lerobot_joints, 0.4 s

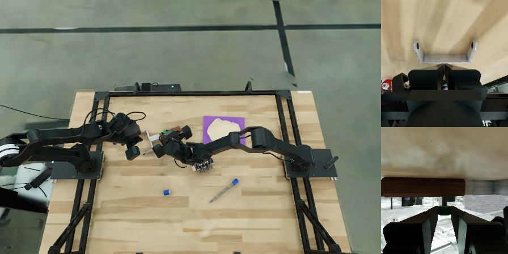R joints -1 144 93 20 48 24, 148 126 45, 76 54 -36, -58 81 0, 17. L joints 28 60 18 -12 6 9, 112 237 54, 20 -54 -82, 94 35 1, 0. Camera -291 4 1042, 43 1 -91, -1 -100 -1
{"right_j1.pos": -1.2, "right_j2.pos": 143.7, "right_j3.pos": 92.6, "right_j4.pos": 19.7, "right_j5.pos": 48.1, "right_j6.pos": 24.3, "right_grip.pos": 21, "left_j1.pos": 28.3, "left_j2.pos": 60.4, "left_j3.pos": 17.5, "left_j4.pos": -11.7, "left_j5.pos": 5.9, "left_j6.pos": 8.7, "left_grip.pos": 0}

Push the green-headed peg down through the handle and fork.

{"right_j1.pos": -1.2, "right_j2.pos": 144.7, "right_j3.pos": 92.5, "right_j4.pos": 20.8, "right_j5.pos": 48.0, "right_j6.pos": 24.5, "right_grip.pos": 0, "left_j1.pos": 28.3, "left_j2.pos": 60.4, "left_j3.pos": 17.5, "left_j4.pos": -11.7, "left_j5.pos": 5.9, "left_j6.pos": 8.7, "left_grip.pos": 0}
